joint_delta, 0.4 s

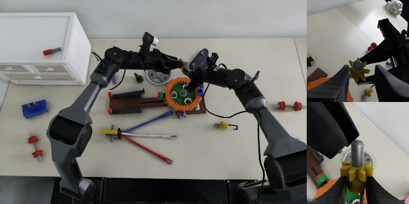R joints 17 93 -71 48 35 -70, 407 -80 260, 53 59 -61, 78 -62 8, 21. L joints -20 112 -96 -72 57 55, 414 -37 298, 20 -90 -38, -74 -39 55, 28. Camera -11 4 989, 37 5 -93, 2 -100 -4

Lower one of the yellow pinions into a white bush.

R500500500500500500479 L484515488506470488499
